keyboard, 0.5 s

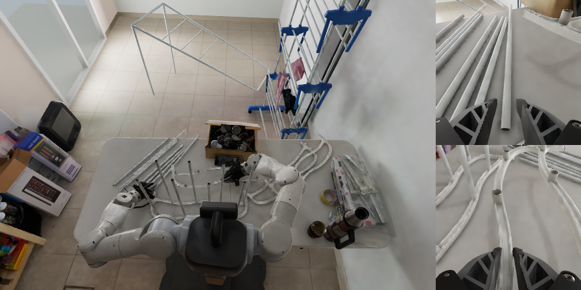R 53 1300 619, -76 63 -14, -18 0 98, 15. L -375 1329 598, 42 59 69, 86 0 -52, 22. Camera 1379, 1 83 56, 100 -1 0

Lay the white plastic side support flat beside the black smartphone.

R> f9 s3 q1 x15 L> x1
